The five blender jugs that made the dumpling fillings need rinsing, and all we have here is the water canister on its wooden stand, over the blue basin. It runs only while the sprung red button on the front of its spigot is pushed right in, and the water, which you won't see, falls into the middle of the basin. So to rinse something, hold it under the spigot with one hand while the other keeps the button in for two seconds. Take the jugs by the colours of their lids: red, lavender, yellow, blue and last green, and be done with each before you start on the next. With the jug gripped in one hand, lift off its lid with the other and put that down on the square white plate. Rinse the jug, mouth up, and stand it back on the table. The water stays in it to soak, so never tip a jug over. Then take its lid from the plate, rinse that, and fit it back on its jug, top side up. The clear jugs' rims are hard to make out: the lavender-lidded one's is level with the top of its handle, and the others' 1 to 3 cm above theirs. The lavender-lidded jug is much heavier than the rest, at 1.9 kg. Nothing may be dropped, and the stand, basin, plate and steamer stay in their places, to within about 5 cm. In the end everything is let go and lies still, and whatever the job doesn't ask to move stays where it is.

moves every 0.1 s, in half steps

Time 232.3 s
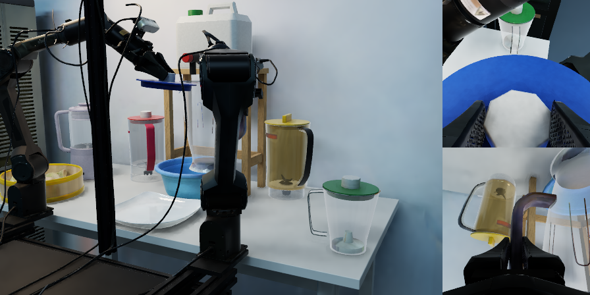C510 R512533557534562571406515531016 L468508530577558474467501406040

L501558468506514485490
L502560484504506485490
L503562494500500486490
L504566503498494488490
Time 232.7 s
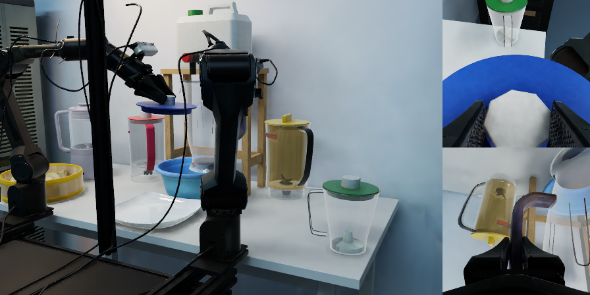C510 R512533557534562571406515531016 L468522527578556472463505407040

L504542503500496488490
L500542510500492490490
L499548516500488490490
L497562520497484491490
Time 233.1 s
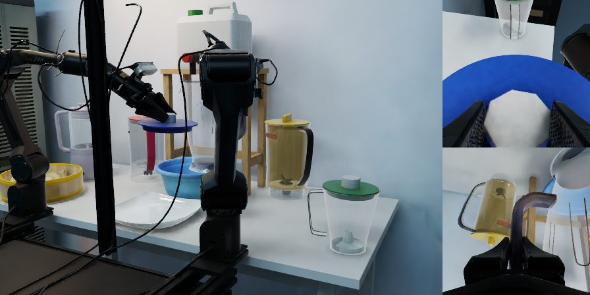C510 R512533557534562571406515531016 L468533528580555475467505406040

L499546516499488494490
L497544520499486494490
L496548524499484492490
L496564528499480494490
